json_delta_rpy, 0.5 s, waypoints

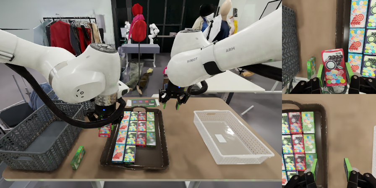R 488 -144 163, 16 4 -99, -3 -100 -5, 58. L 377 153 138, 17 16 -97, 9 -99 -14, 45. Camera -17 0 532, 86 0 -51, 1 -100 0

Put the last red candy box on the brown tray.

{"right": {"position": {"x": 30.2, "y": -38.1, "z": 23.1}, "rotation": {"roll": -2.0, "pitch": -0.6, "yaw": -0.3}, "grip": 0.68}, "left": {"position": {"x": -19.5, "y": -68.4, "z": -27.2}, "rotation": {"roll": 1.9, "pitch": 0.2, "yaw": -2.7}}}
